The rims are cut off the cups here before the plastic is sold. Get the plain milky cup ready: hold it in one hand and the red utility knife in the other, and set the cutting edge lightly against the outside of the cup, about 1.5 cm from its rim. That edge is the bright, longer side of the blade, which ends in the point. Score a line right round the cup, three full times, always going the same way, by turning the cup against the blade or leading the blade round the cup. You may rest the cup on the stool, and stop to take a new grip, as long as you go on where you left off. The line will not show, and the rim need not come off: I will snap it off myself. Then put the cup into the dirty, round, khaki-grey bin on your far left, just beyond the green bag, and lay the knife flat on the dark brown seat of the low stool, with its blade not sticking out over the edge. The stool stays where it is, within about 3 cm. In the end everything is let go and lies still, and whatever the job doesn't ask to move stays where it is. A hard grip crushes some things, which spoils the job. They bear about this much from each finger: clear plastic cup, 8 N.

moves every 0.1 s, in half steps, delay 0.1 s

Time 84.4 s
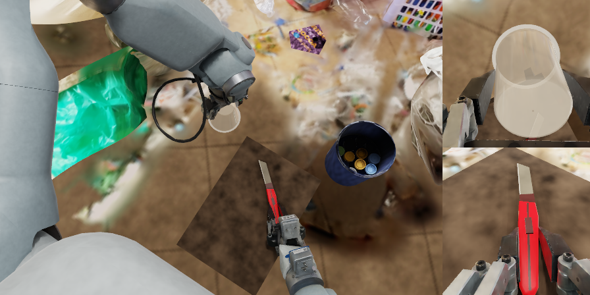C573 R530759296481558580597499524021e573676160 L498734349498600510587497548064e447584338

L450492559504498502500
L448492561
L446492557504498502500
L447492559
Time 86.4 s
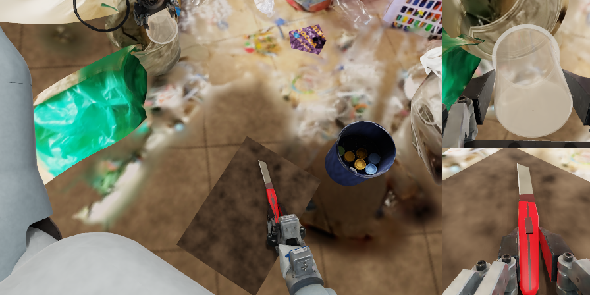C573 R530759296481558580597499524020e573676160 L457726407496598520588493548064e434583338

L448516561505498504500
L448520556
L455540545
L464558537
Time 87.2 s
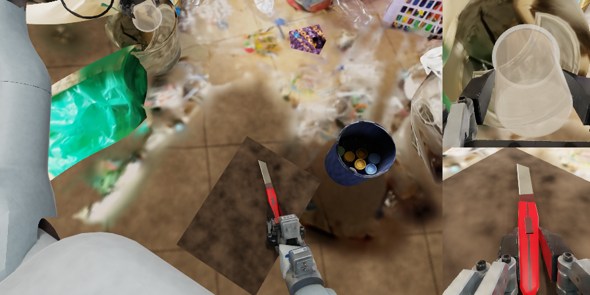C573 R530759296481558580597499524020e573676160 L445741423495597523587493549064e436603343

L496566500
L496554500
L496544500
L497536499
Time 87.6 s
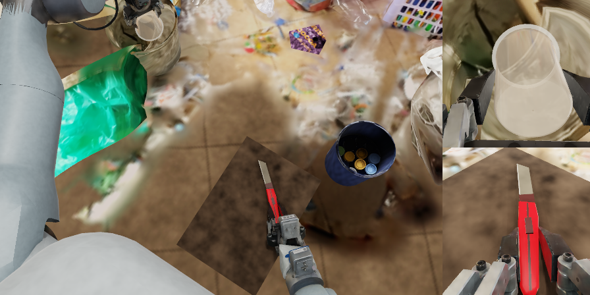C573 R530759296481558580597499524020e573676160 L444753424494597523587493549064e438614344

L497530499
L499524498
L499522498e515518498
L501520497
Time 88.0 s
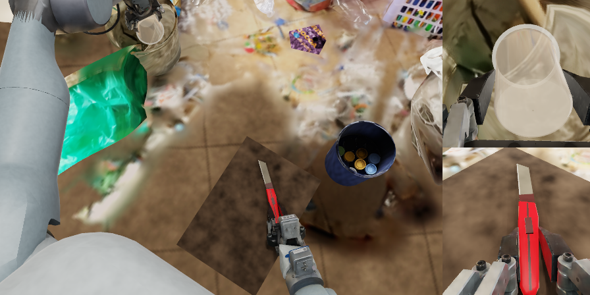C573 R530759296481558580597499524020e573676160 L445758424495597523587493549064e440619344

L493518497
L491518496
L493518497
L495512496
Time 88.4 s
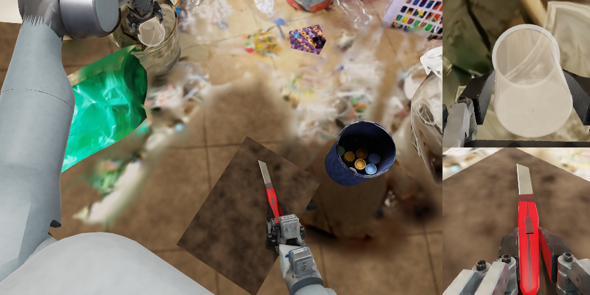C573 R530759296481558580597499524020e573676160 L444760424494597523587493549064e441622343

L498506497
L501504497
L501504497
L500504496
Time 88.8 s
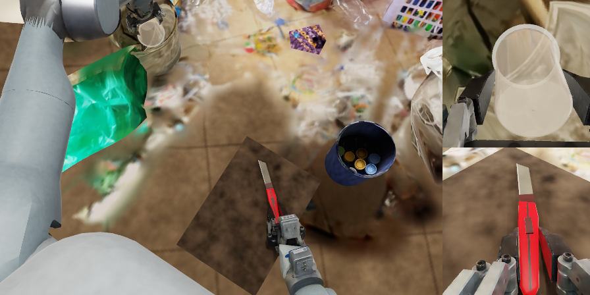C573 R530759296481558580597499524020e573676160 L444761424494597523587493549064e441623343

L497506495
L497504495
L499502498
L498500501
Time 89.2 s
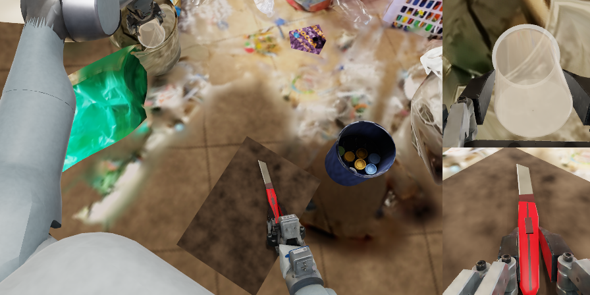C573 R530759296481558580597499524020e573676160 L444762424494597523587494549064e441624343

hold
hold
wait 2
R500500500500500500528 L499500498500500500520
R500500500500500500528 L499500498500500500520
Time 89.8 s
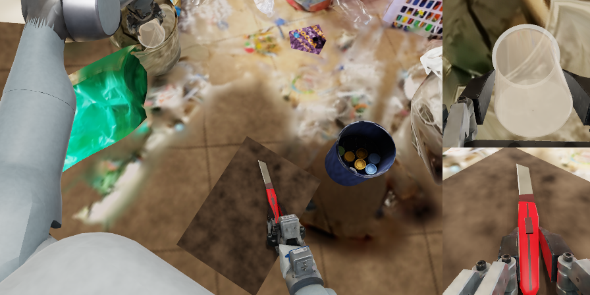C573 R530759296481558580597499524022e573676160 L444762424494597523587494549069e442624343

R498500501500500500525 L500500500500500500515
R498498501500500500508
hold
hold
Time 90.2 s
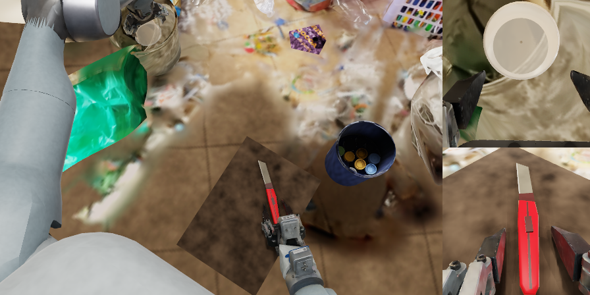C573 R530759296482558579597499524047e573675160 L444762424494597523587494549083e441622343

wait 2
R501476497 L502458492
R502454492 L503414486
R512438485500500500512 L510388486
R520436483500500500512 L513392475
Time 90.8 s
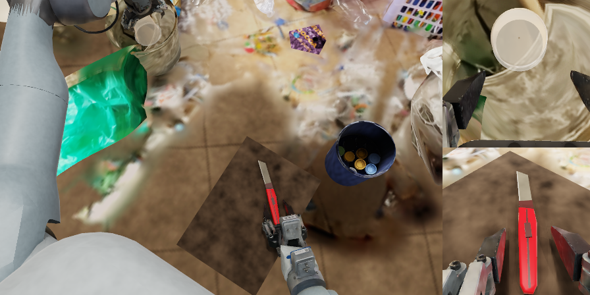C573 R530754294481558579597499524049e575673158 L445751423494597524587494549083e440611343

R530436479500500500509 L520400464
R532436475 L525402461
R535436473 L533404458
R534436474 L536402459
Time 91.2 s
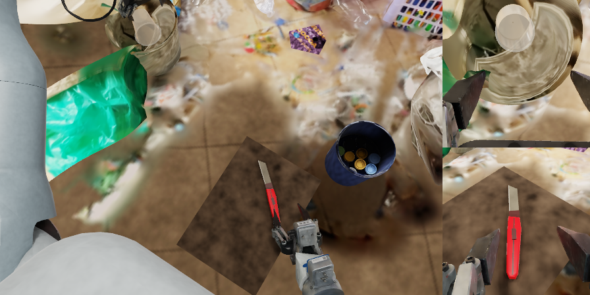C573 R536742290482559579597499523059e581663154 L449730417494597523587494549083e437591341

R519460486 L525440475
R504484495 L507480489e489482493
L493504493e488502500
hold
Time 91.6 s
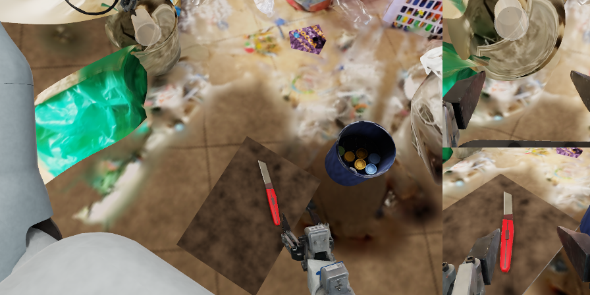C573 R539735287481558579597499524059e585655151 L452720413494597523587494549083e436581337

hold
hold
hold
hold
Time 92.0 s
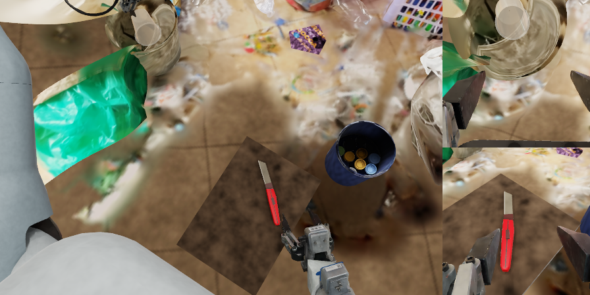C573 R539735287481558579597499524059e585655151 L452721413494597523587494549083e435581337

hold
hold
hold
hold
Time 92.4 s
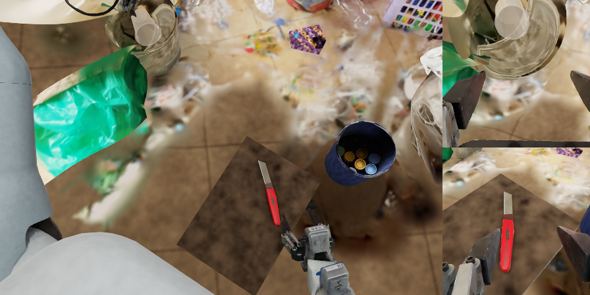C573 R539735287481558579597499524059e585655151 L452721413494597523587494549083e435581337

hold
hold
hold
hold
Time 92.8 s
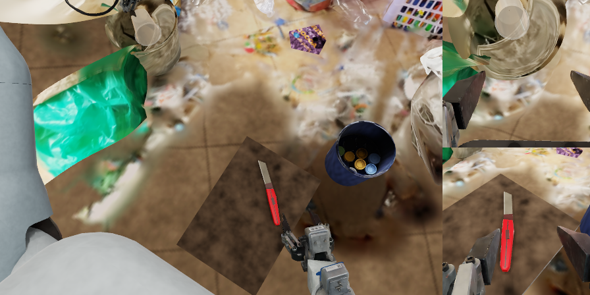C573 R539735287481558579597499524059e585655151 L452721413494597523587494549083e435581337

done
